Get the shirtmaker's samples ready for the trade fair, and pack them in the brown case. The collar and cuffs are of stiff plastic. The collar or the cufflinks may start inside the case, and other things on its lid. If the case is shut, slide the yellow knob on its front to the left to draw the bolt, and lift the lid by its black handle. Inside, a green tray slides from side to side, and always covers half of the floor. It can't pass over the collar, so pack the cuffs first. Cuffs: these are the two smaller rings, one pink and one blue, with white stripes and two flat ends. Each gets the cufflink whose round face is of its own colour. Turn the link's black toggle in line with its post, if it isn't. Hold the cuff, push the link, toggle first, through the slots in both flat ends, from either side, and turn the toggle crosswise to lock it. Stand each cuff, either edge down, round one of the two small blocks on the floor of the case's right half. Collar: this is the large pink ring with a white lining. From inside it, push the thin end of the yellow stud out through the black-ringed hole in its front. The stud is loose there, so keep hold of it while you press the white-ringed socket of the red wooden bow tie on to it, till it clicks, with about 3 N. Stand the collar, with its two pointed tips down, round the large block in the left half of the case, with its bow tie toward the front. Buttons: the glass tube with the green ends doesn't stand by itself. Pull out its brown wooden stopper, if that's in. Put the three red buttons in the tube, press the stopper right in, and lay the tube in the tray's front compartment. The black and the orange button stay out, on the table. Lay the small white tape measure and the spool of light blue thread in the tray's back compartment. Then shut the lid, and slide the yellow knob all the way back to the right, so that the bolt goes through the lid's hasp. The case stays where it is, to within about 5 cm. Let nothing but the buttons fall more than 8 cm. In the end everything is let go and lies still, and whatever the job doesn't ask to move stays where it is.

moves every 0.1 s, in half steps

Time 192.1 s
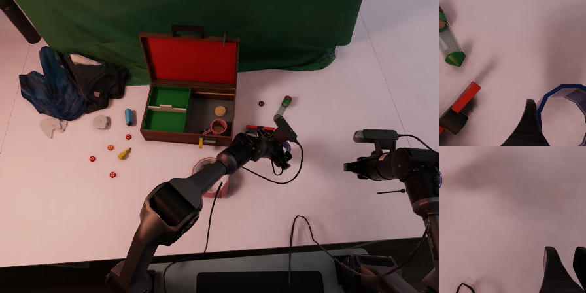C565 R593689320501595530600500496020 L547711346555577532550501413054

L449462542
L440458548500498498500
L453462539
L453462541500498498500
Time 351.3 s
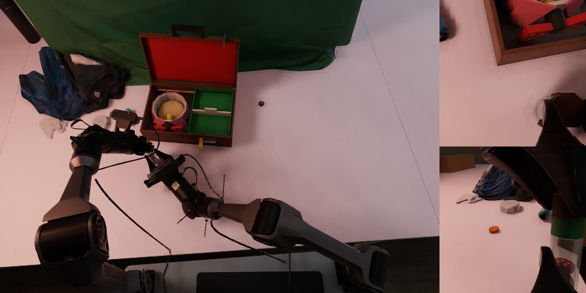C565 R441715344434508574575508566028 L441703346529588537594481470025

R498496500
R500496500
R500496502
R500496502
R498496500
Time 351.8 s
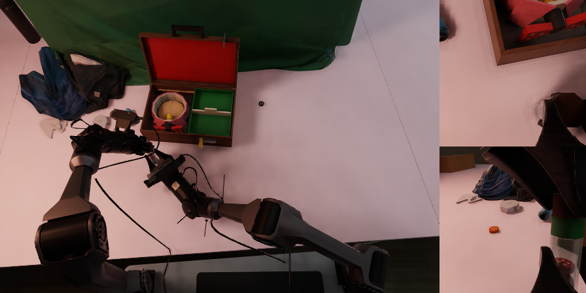C565 R441715344434508574575508566028 L441703346530588537593481470025

R498496500
R498496500
R500496500
R498496500
R498496500
R498496500
R500496500
R500496500
R500496502
R500496502
R498496500
R498496500
R498496500
R500496500
hold
R498496500
R500496500500500502504 L500500500500500498515
R500496500 L500500500500500498515
L502500500500500500512
L502490500
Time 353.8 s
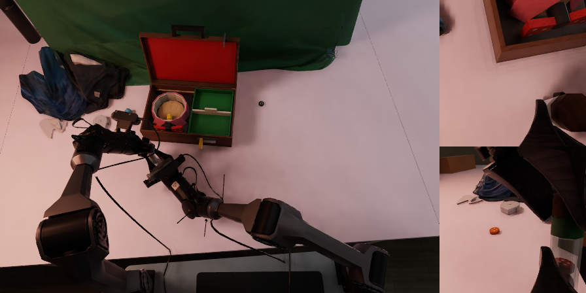C565 R441714344434508574575508566028 L441705346530589535593480470038

L502486502
L500486502
L500484502
L500484500
L496474496
L493462491
L483438489504494500500
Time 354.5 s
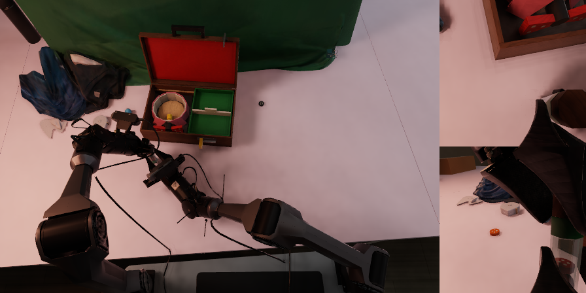C565 R441714344434507574575508566028 L441705345531589533593479470038

L473416490506488502500
R500490500 L460400501508476505500
R502476500 L453394511510466507500
R502478500 L463416511508472505500
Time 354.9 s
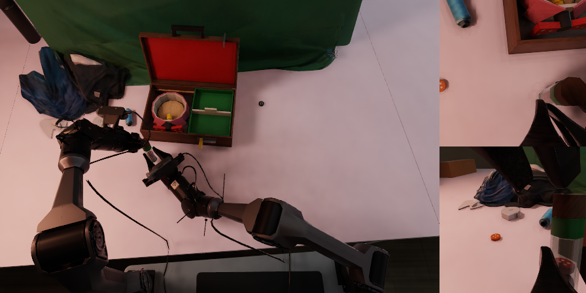C565 R441710344433506574575509566028 L435694344525590536596480482038

R511472493497494490500 L463422515508470505500
R521470486493488479500 L458422519508466505500
R530468480492480469500 L455450537510466503500
R535468483495476466500 L456484553512470501500
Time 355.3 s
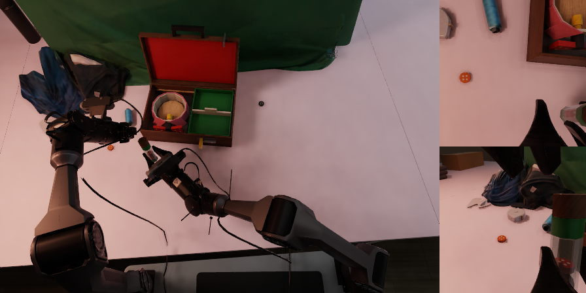C565 R443703341429514569570505571028 L429688348517590539598481499038

R531482490496480472500 L466500548512480501500
R531492492498480472500 L470516556514486501500
R531496490498480470500 L469520562516486499500
R535494489496480470500 L469524570518486499500
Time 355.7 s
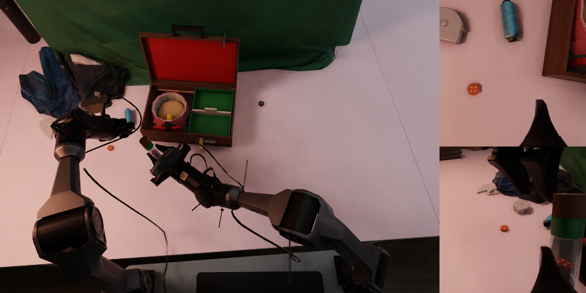C565 R448698339424524561562496579028 L425696355515590541598480507038

R538490495498482468500 L470526574518486497500
R540490499498482468500 L470526576518486497500
R542494501500482468500 L469524574518488497500
R546500505500484466500 L469524574520488499500
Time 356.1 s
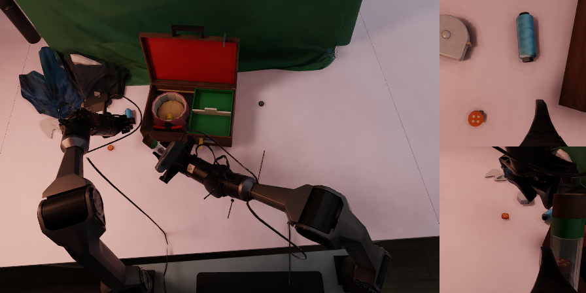C565 R454693338422535553552487585028 L421707364515588545596477514038

R547504509501486464500 L468522576520488499500
R547506511501488464500 L468520576520488499500
R555510520503488460500 L469514570518488499500
R560512528505488454500 L471508564518490501500
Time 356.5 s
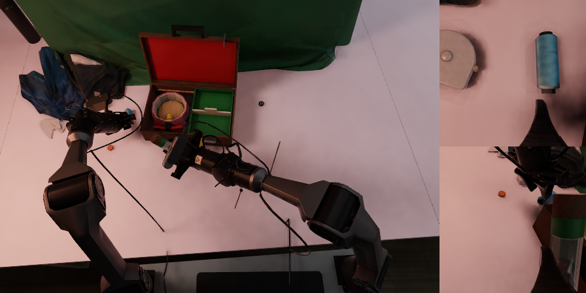C565 R461692340426548548542477588028 L417717373514586548595474519038

R563514541508490450500 L479490547516492503500
R567516549506494450500 L486474531514496503500
R568522555506498450500 L490464523514498503500
R570526557506500450500 L493460520512498503500
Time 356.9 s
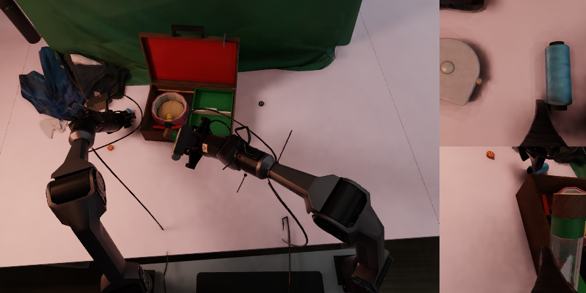C565 R471693348439563547530463588028 L416720376513586550594474520038

R570534561506502448500 L491462519512498503500
R570546563504504446500 L491464517512498503500
R569552567504508446500 L493464516512498505500
R569550569504510446500 L493464516512498505500
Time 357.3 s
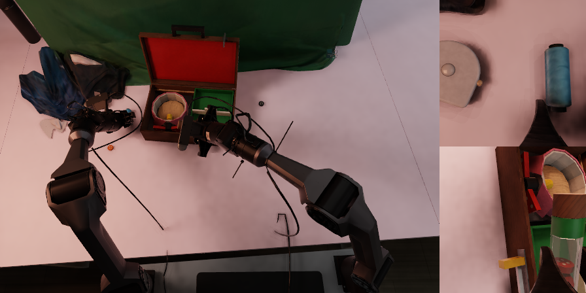C565 R481697358458574552520452585028 L416719376513585550594473520038

R553540548503508462500 L493466516510498503500
R545542545500508466500 L493466516510498503500
R535542545500508470500 L493466514510498503500
R531544544498508470500 L495466514510500503500
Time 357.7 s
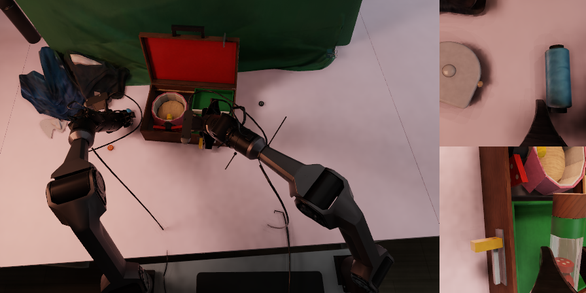C565 R486701366472578556515446583028 L416719376513585551594474520038

R528548530494508473500 L495466516510500505500
R523550518492506477500 L495466516510500503500
R517548509489504481500 L493466516510498503500
R516544505489502485500 L493466514510500503500
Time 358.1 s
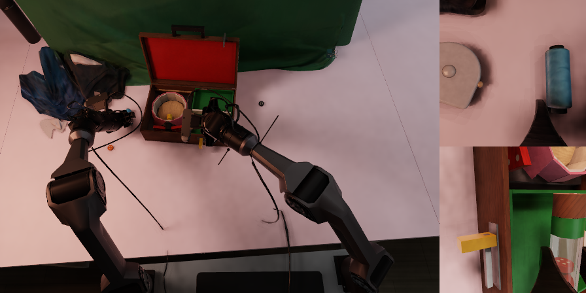C565 R487706369481582555511447584028 L416719376513585551594474520038

R514538503489502487500 L495466514510498503500
R514532501491502489500 L493466514510498503500
R512532501491502491500 L495466514510498503500
R512534499489502491500 L495466514510500503500
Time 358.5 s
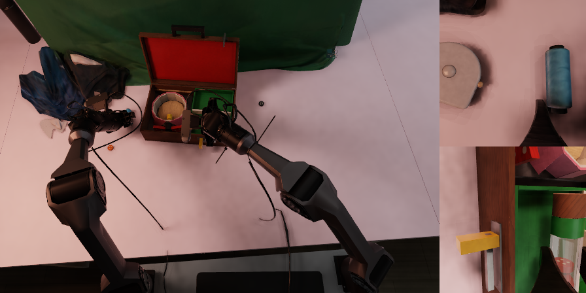C565 R488708370484583553509448585028 L416719376513585551594474520038

R512536499489502491500 L495466514510500503500
R512532497491502491500 L495466514510500503500
R512526497492504493500 L495466514510498503500
R510520497492504495500 L495466514510498503500
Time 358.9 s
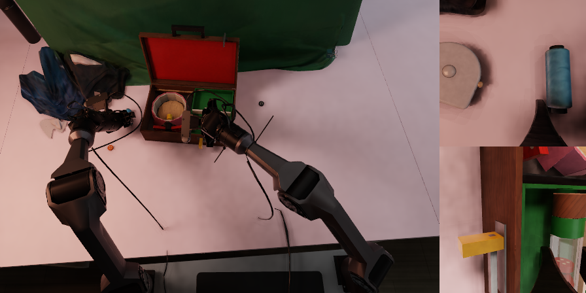C565 R488710370486584552508449586028 L416719376513585551594474520038

R510518497492502495500 L495464514510498503500
R510518497494502496500 L495466514510500503500
R510518497494502496500 L495466514510500503500
R510520497494502496500 L495466514510500505500
R510520497494502496500 L495466514510498503500
R510520497494502496500 L495466514510498503500
R510520497494502496500 L493466514510498503500
R510520497494502496500 L493466514510500503500
R510520497494502496500 L493466514510500503500
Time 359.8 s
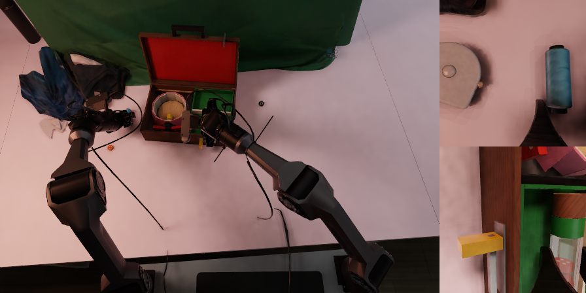C565 R488710370486585551508449586028 L416719376513585551594474520038

R510518497494502496500 L495464514510498503500
R508516497494500496500 L495466514510500503500
R506508498 L495466514510498503500
R502504500 L495466514510500503500
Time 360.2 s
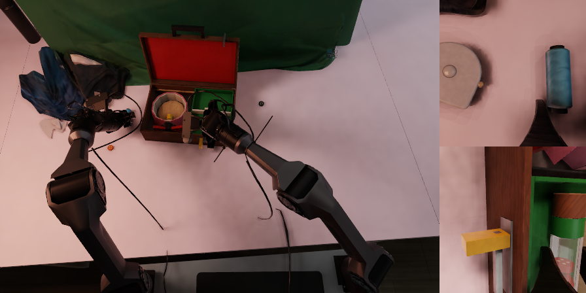C565 R489712369488586550508451587028 L416719376513585551594474520038

R502500500 L495466514510498503500
L495466514510500503500
L495466514510498503500
L495466514510498503500
L495466514510498503500
L495466514510500503500
L495466514510500503500
L495466514510500503500
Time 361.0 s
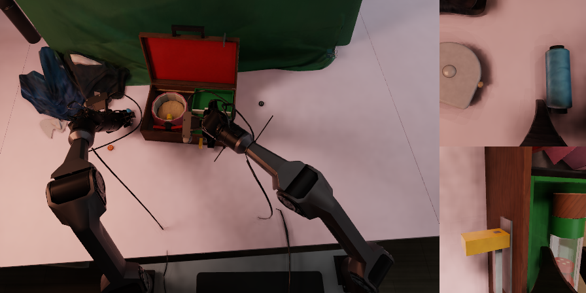C565 R489712369488586549508451587028 L416719376513585551594473520038

L495468514510500503500
R500500500500502500514 L494470524510498503506
R500500500500502500505 L493474536510498503506
L495488544508498503500
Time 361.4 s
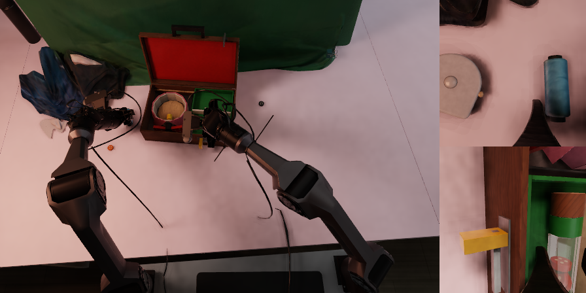C565 R489712369488586549508451587034 L415718379513584553594473520044

L497504544506498502500
R501486490 L503510534
R503470480 L506506529
R520454467498506504500 L502492522506500502500
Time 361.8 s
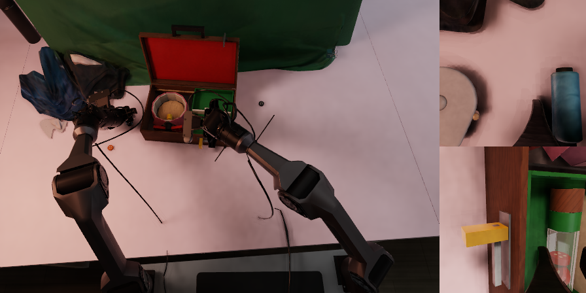C565 R491710368488586549508452587033 L415723383513585551594473521044

R535444458498512506500 L499482518508500505500
R551448456495520510500 L497476516508500505500
R559456458495526512500 L497476514508500505500
R557466464497526514500 L499476514508500505500
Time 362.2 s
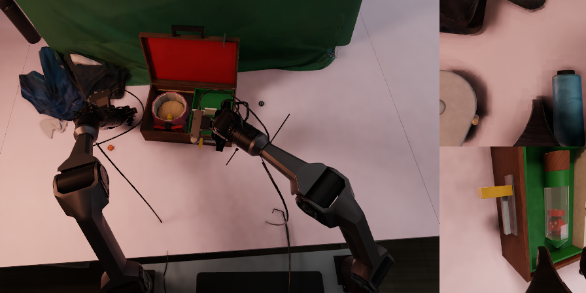C565 R499702361491588547519456588033 L415724383513585552594473521044

R562468468497528514500 L499476512508500503500
R568468471497528514500 L499476512508500503500
R568470471497528514500 L499478512508500503500
R568472469497530514500 L499478512506500502500
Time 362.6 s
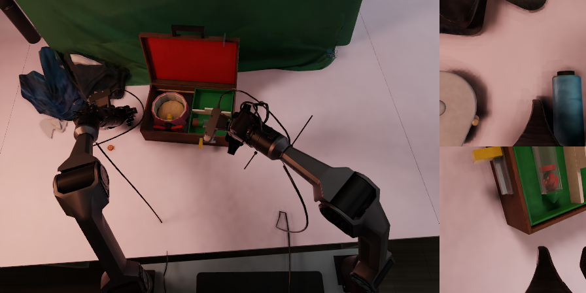C565 R511697355493589545536460584033 L415724383512585552594473521044

R571474467497532516500 L499476512506500502500
R567478467495530516500 L499478512506500502500
R569478465495530516500 L501478510506500502500
R569480463495530516500 L501478510506500502500
